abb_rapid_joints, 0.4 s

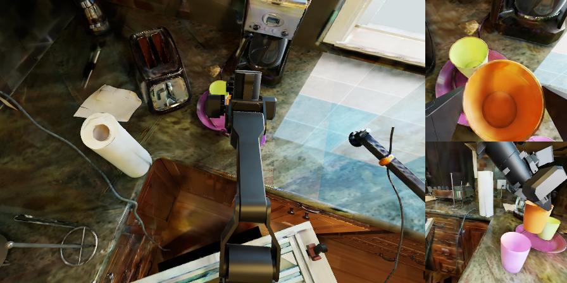R joints -21 109 87 -23 0 -1, 490 -182 167, 66 -24 -71, -33 -94 1, 72. Camera 149 2 758, 38 -11 -92, -29 -96 0
MoveAbsJ [-20.6,109.2,86.6,-23.1,-0.5,-1.3], vmax, fine, tool0;
g_MoveTo 71.9;

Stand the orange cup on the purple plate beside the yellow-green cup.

MoveAbsJ [-17.2,116.1,89.5,-18.8,-0.7,-1.6], vmax, fine, tool0;
g_MoveTo 67.4;
